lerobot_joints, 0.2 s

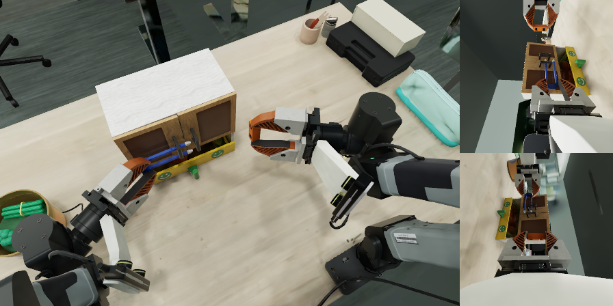R joints -10 73 14 52 -65 -92, 299 -126 183, 56 82 -5, 10 -1 99, 53. L joints 4 103 25 72 65 91, 351 103 144, 48 -87 -5, -9 1 -100, 36. Camera 66 58 659, 41 -21 -89, -46 -89 0
{"right_j1.pos": -9.7, "right_j2.pos": 73.4, "right_j3.pos": 14.2, "right_j4.pos": 52.1, "right_j5.pos": -64.8, "right_j6.pos": -91.6, "right_grip.pos": 49, "left_j1.pos": 3.8, "left_j2.pos": 102.8, "left_j3.pos": 24.6, "left_j4.pos": 71.7, "left_j5.pos": 64.8, "left_j6.pos": 91.1, "left_grip.pos": 33}

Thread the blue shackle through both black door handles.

{"right_j1.pos": -9.7, "right_j2.pos": 73.4, "right_j3.pos": 14.2, "right_j4.pos": 52.1, "right_j5.pos": -64.8, "right_j6.pos": -91.6, "right_grip.pos": 36, "left_j1.pos": 3.6, "left_j2.pos": 102.7, "left_j3.pos": 24.6, "left_j4.pos": 71.4, "left_j5.pos": 64.4, "left_j6.pos": 91.1, "left_grip.pos": 19}
